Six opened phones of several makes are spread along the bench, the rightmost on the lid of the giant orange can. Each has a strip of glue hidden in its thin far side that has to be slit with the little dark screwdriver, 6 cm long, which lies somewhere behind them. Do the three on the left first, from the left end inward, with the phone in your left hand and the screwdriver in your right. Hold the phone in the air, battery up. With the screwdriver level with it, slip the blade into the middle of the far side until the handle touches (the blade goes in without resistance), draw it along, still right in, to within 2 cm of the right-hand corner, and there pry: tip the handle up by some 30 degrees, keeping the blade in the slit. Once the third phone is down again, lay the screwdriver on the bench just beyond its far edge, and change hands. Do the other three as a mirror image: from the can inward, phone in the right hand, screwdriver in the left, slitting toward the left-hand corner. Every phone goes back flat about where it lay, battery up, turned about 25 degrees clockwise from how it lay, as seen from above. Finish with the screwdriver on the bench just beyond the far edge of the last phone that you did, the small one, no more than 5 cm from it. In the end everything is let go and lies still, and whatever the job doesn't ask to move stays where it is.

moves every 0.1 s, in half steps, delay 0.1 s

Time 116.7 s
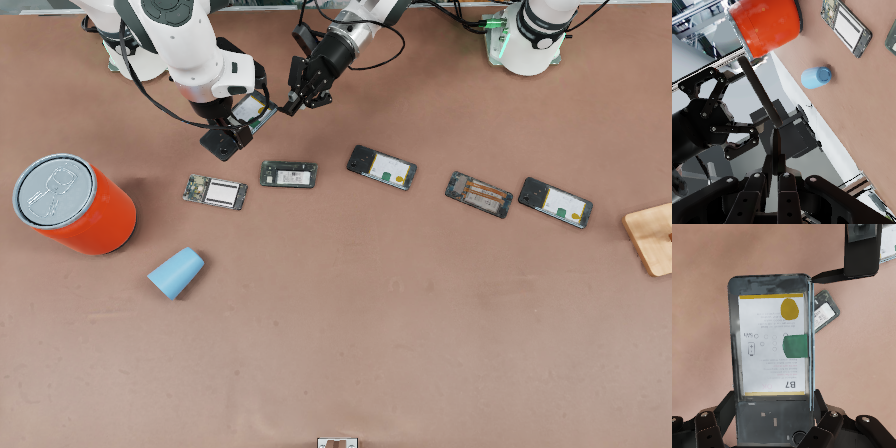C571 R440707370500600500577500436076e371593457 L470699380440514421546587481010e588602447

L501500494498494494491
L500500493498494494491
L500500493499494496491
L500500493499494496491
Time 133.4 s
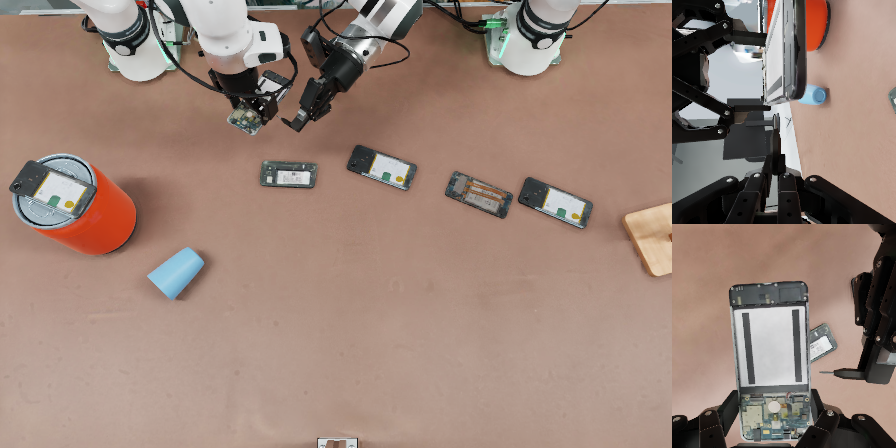C571 R451705383500600499584499446072e372593462 L473704374438523425513597519010e590602444

R503510498
R503506498
R503502498
hold
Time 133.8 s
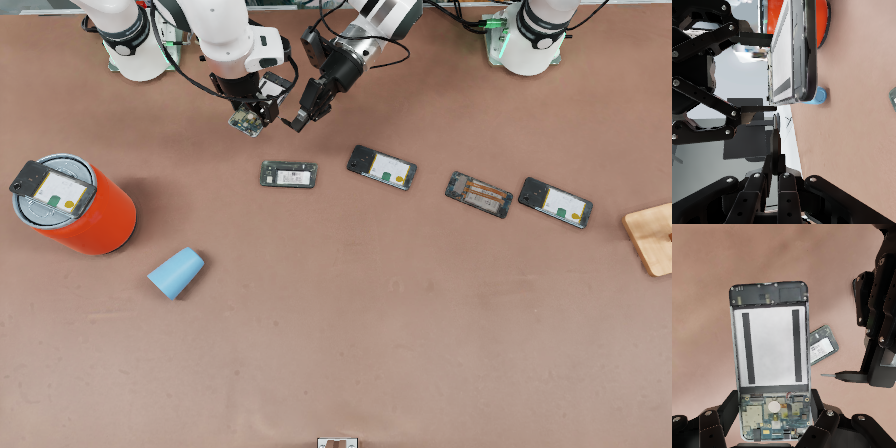C571 R451707383500600501584500446072e373594460 L473704374438523425513597519010e590602444

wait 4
R500498500 L498502504
L496502508
L494502515500502500491
L490502520500504500491
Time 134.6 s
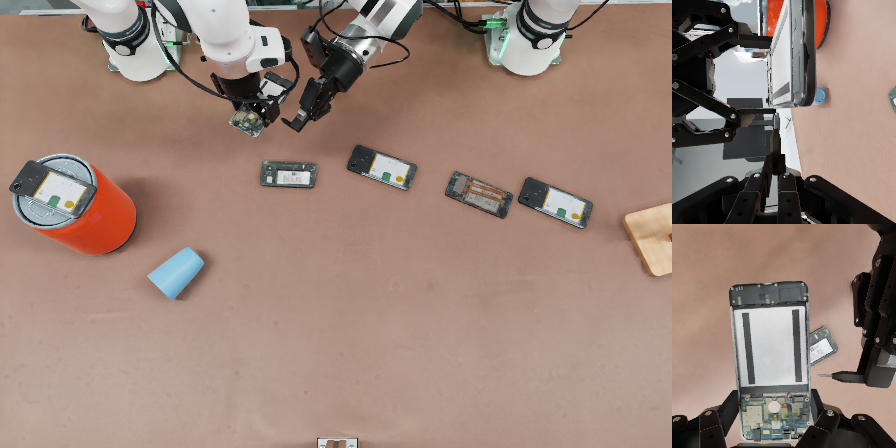C571 R452707383500600501584500446072e373594459 L473705374438523425513597519010e590603443

L487500522
L486500525500504500491
L487500522500504500491
L488500521
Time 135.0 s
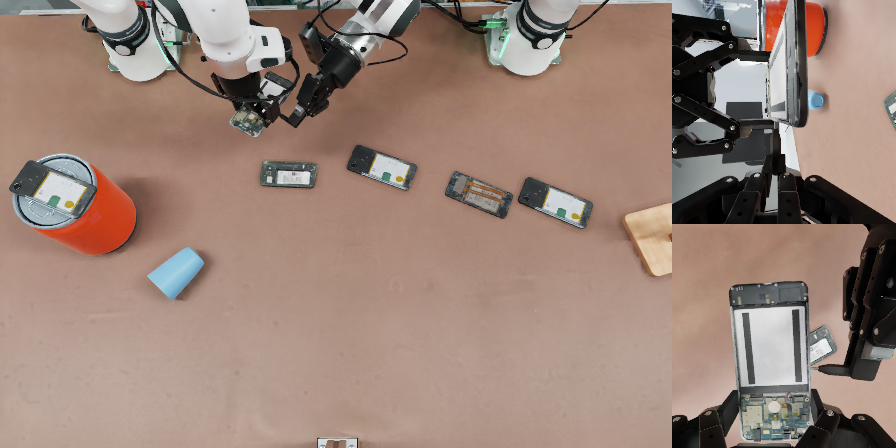C571 R452707382501600501584500446072e373594459 L471705377436523426514597519010e590603444

L489500518500504500491
L490500517
L492500516
L490500517
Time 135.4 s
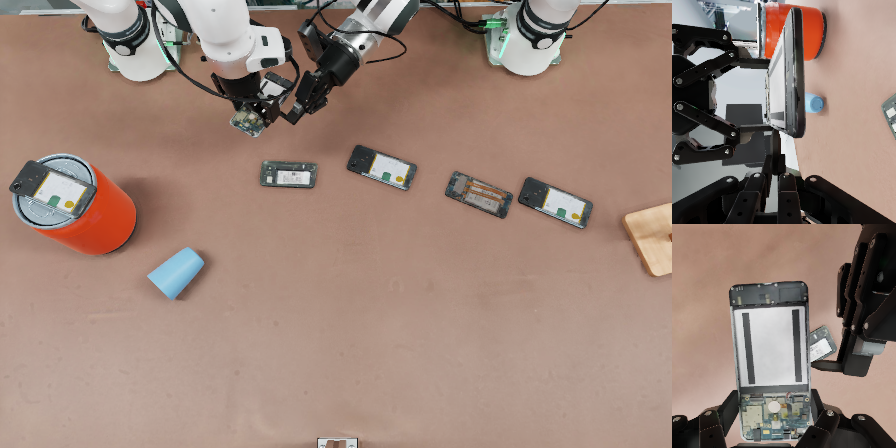C571 R452707382501600501584500446072e373594459 L471705379436524427514597519010e590603444

L490500517
L490500517
L492500516
L491500514
L493500510
L496498505
L498498501
L500498497
hold
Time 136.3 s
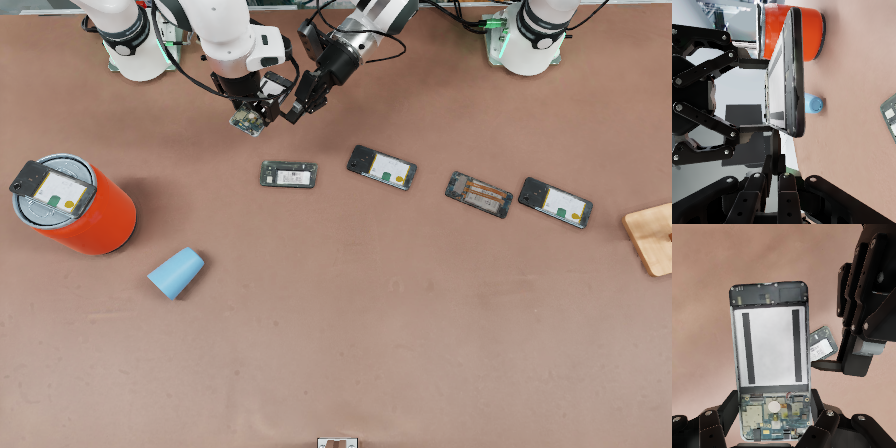C571 R452707383500600500584500446072e373594460 L471705379436524427514597519010e590603444

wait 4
R496502495
R494502492
R486502485502502499490
R480502480502506499490
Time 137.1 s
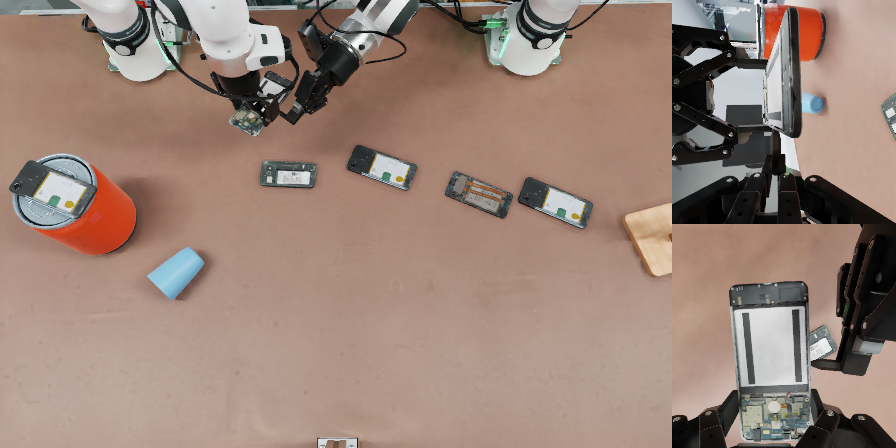C571 R452706382501600500584500446072e373593460 L471705379436523427515597518010e589603444

R475502473503508500490
R471502471503508500490 L498498501
R471502471503508500490
R473504473501508502490
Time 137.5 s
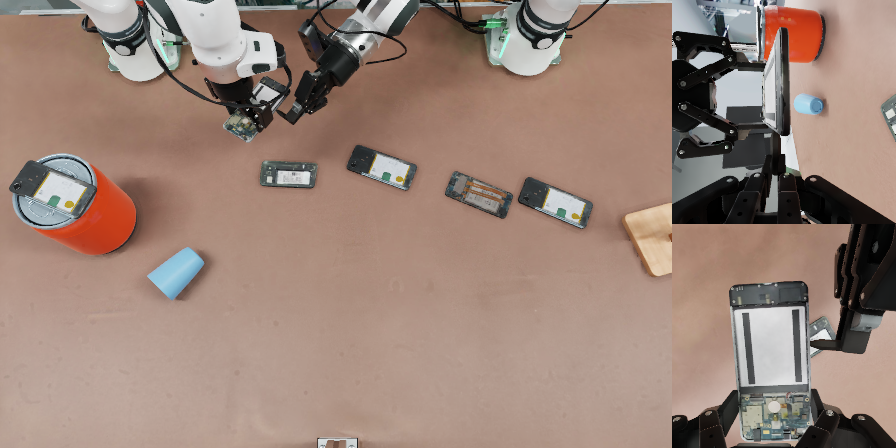C571 R448706378501600500582499442072e372593459 L470705379435523428515597519010e589603444

R471504474501508502490
R471504474501508502490
R472504476503508500490
R472504476503506500490
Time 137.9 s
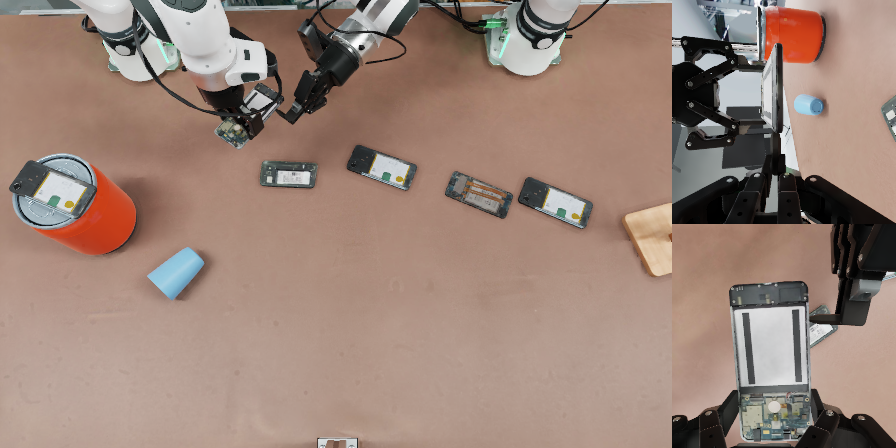C571 R445706375501600500579499439072e372593459 L470705379435524428514597519010e589603444

R476504481
R482506486503504500490
R488506491
R492506496
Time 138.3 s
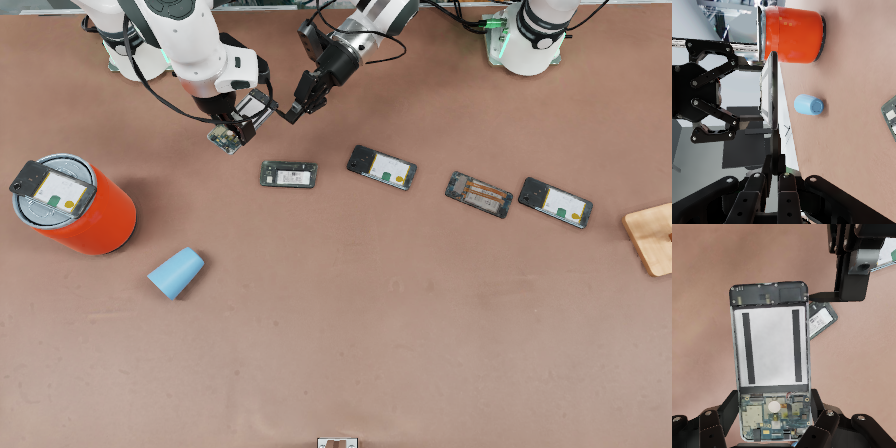C571 R442706372501600500577499436072e371593459 L470705379435524428514597519010e589603444

R496506498 L503500500
R497506500 L504500499
R497506500 L504498499498498497491
R497506500 L504496499495498496491
R497506500 L504494499487498490491
R497506500 L504490499481498484491
R497506500 L503486500477496482491
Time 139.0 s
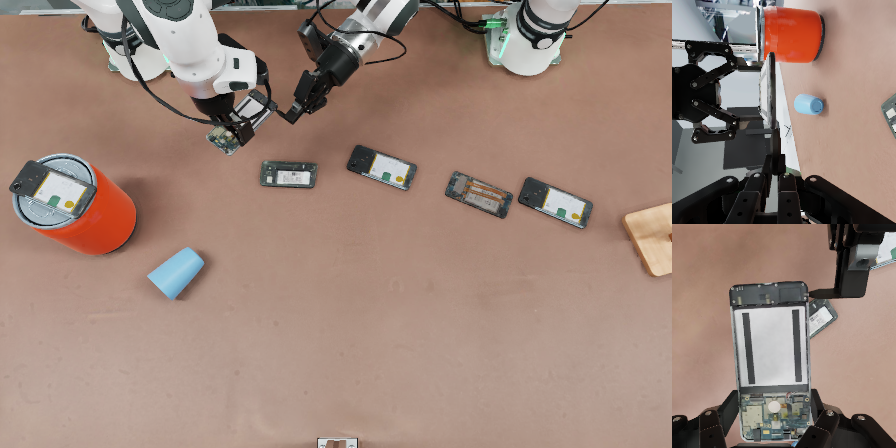C571 R441706372501600500577499436072e371593458 L470705379435523428516597517010e589603444

R498506501 L503486500474496482491
R498506501 L504486502475494479491
R501506502 L505488504473494477491
R503506500 L505490504473494477491
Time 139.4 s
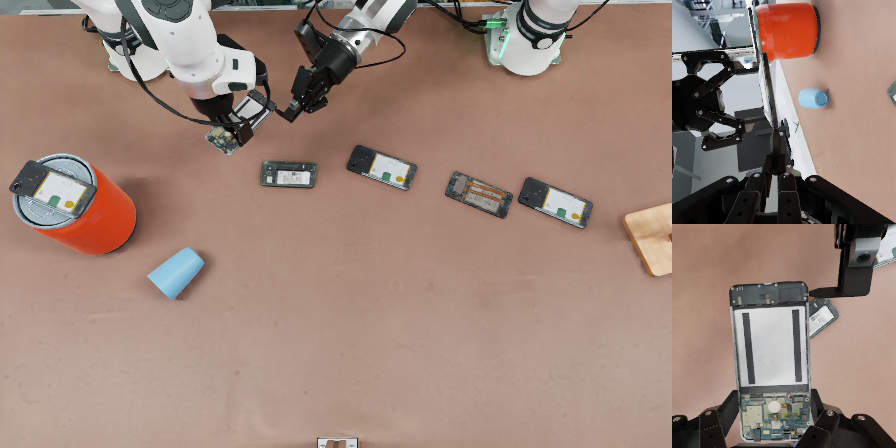C571 R441706372501600500577500436072e371593458 L469703379436520426525597505010e589603445

R503504500 L505490504475494476491
L505492504475494476491
L504492502477494475491
R503498498 L504492502477494475491
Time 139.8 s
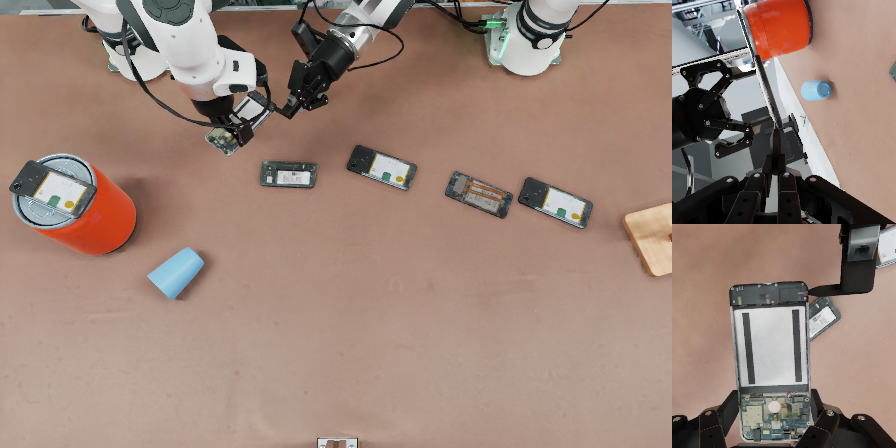C571 R441707372500600501577500436072e372593458 L469701380438518424535593494010e589603446

R503498498 L503492500477492475491
R503496498 L504492499482492479491
R503496498 L505494496485492484491
R503498498 L505498494492492489491
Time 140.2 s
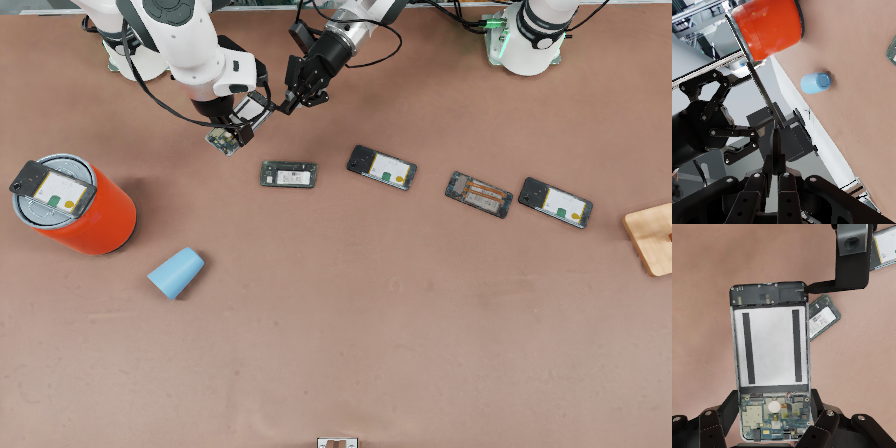C571 R441707372501600501577500436072e372593458 L468699381440517422544588484010e588603447

L508500491494492492491
L508502491496492495491
L510502493496492495491
L508502494496494495491
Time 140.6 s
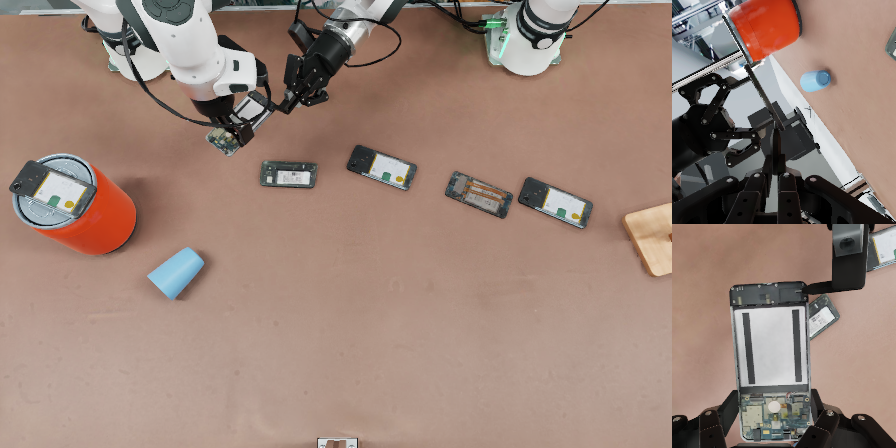C571 R441706372501600501577500436072e372593458 L468699381441516421546587483010e588603447

L505502496498494497491
L503502498
hold
hold
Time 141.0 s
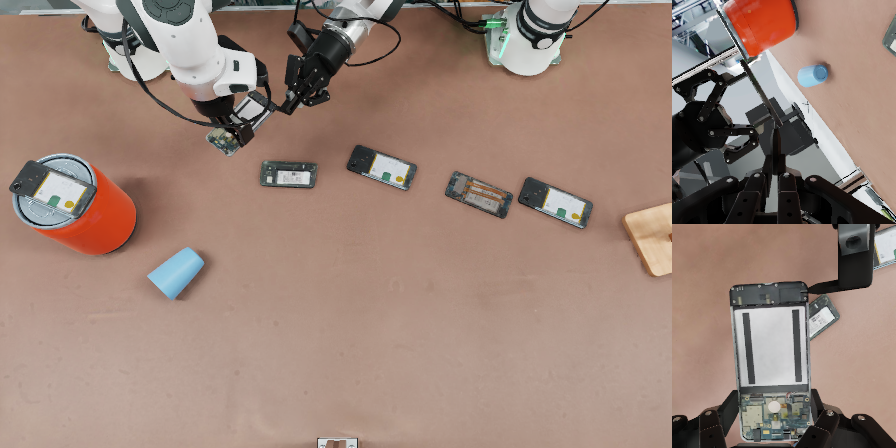C571 R441707372501600501577500436072e372593458 L469699380443516419548586483010e588603447

L499504498
L499504498
L499504498
L499504498
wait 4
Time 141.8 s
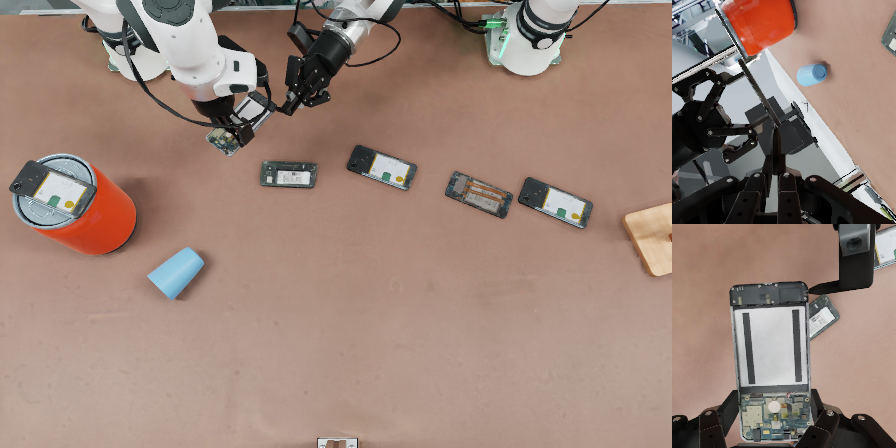C571 R441707372501600501577500436072e372593457 L469699380443516419549586483010e588603447

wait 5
L503498498
L506496495
L515492486502500503491
L523490478505500506491
R498502501 L535494464516498518491
R497504500500504500490 L543500453526496528491
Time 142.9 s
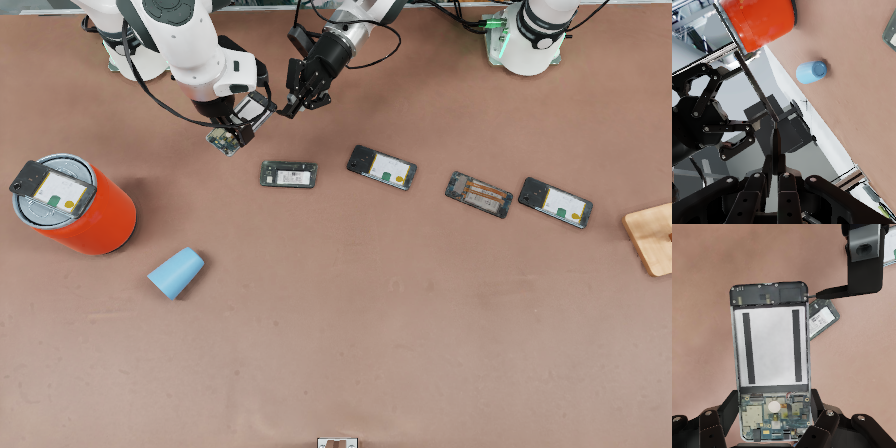C571 R441707372501600501577500436072e372593457 L470699378445516418547587485010e588603446

R489516498500516500490 L550512440537494540491
R482530499500530500490 L554520432544494549491
R466552498498552501490 L565522420541490549491
R453572497498570501490 L575522412538488544491
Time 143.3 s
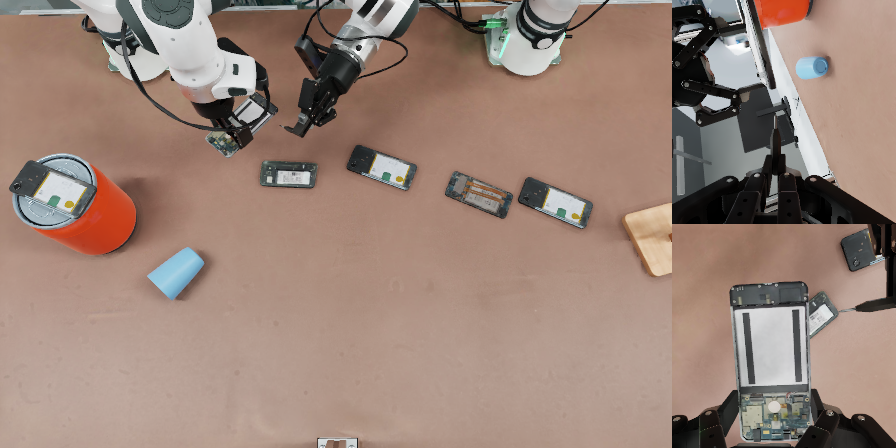C571 R440708371501600501572500430072e372594457 L477702367446520418528596504010e589603443

R442586498498582501490 L590518403525484531491
R434592499500588503490 L598514397517482520491
R432594498500590503490 L597508403510484510491
R432592498500592503490 L591506411506486505491
